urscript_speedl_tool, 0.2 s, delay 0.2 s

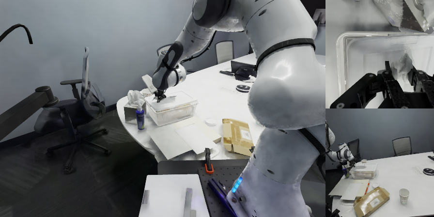R -35 505 958, -18 93 32, -46 -37 81, 29. Camera 670, 0 51 86, 100 0 0

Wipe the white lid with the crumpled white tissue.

speedl(in_tool([0.007, -0.002, 0.001, 0.00, 0.00, 0.00]), a=5)
rq_move(255)
